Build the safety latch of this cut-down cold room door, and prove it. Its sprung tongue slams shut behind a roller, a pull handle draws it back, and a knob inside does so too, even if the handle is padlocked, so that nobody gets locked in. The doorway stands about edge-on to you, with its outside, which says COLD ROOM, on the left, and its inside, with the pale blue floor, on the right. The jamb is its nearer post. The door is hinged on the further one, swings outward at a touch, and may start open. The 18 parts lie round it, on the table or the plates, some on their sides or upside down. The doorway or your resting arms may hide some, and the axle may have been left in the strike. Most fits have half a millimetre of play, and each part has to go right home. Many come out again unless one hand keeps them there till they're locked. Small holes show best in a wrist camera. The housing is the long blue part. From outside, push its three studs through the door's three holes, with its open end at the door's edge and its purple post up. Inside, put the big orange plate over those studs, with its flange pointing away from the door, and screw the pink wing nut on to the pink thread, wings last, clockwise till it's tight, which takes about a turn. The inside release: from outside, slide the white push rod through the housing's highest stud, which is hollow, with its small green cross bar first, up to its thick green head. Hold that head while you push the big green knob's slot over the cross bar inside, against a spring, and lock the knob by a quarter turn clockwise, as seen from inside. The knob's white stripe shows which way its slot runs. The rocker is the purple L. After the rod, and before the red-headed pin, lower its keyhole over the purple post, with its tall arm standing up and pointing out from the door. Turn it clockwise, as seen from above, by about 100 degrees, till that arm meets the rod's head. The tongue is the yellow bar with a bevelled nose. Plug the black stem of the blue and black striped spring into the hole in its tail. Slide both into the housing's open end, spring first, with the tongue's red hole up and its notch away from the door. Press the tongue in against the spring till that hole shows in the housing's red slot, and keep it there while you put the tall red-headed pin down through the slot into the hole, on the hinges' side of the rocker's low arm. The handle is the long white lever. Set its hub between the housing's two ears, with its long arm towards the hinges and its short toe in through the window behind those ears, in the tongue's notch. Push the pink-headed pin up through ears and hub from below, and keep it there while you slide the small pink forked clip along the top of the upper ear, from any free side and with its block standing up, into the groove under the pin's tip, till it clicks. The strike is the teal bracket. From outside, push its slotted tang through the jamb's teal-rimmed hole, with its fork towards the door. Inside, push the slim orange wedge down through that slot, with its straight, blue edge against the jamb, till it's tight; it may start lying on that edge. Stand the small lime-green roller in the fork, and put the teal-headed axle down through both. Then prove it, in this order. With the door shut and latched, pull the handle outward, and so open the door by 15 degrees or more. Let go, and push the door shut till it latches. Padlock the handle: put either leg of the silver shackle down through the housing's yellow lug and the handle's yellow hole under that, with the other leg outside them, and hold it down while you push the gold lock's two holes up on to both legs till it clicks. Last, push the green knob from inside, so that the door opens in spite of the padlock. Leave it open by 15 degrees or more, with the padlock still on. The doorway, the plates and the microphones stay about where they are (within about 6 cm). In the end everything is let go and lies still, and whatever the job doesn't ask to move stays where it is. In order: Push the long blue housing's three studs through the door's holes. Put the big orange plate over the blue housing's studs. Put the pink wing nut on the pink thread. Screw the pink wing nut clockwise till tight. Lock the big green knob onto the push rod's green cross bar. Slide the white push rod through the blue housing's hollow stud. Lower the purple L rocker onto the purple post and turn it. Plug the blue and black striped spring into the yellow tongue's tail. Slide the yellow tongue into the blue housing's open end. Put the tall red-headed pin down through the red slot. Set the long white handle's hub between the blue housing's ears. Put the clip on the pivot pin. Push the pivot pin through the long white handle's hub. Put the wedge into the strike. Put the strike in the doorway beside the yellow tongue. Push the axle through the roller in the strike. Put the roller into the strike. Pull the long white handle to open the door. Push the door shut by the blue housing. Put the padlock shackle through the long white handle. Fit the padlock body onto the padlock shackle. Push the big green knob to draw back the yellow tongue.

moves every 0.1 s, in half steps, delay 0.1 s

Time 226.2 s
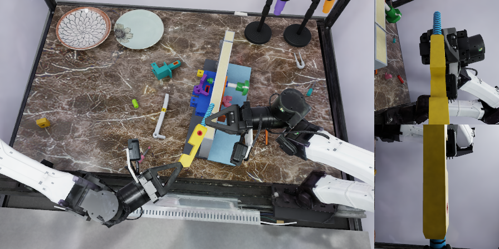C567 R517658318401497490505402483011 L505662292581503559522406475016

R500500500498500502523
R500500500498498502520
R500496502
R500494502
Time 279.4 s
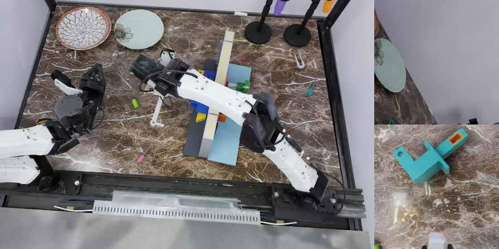C567 R489706375494582556599513491014 L444678370510503599535406499028

R483390511512492531490 L535500488500516538500
R485394511513494529490 L530498491501514530500
R483378513516494533490 L528498493502514532500
R483376513516492533490 L528500493502514534500
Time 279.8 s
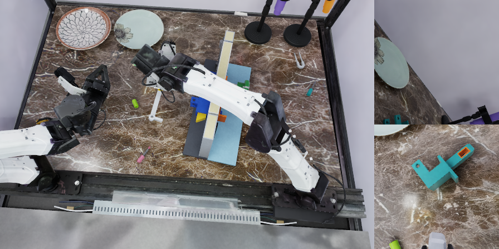C567 R488697377487580559598521494014 L447677369515505599547412497028

R483372513518492535490 L534496490502514536500
R483388511516492531490 L528496491503512528500
R483376511518490533490 L530498491504512532500
R482366509518486533490 L529500489504514538500
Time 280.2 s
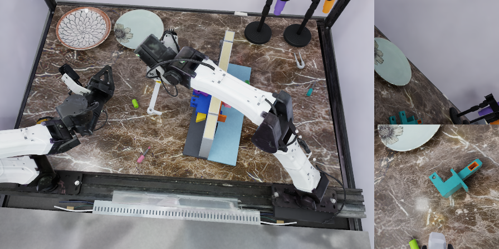C567 R487687378479576561596529497014 L451677367519506598557418494028

R484372509518484531490 L532498490504514538500
R488362507518478533490 L535494488504516542500
R490352502518472533490 L537494486506518548500
R500354498513464529490 L545494484509520552500
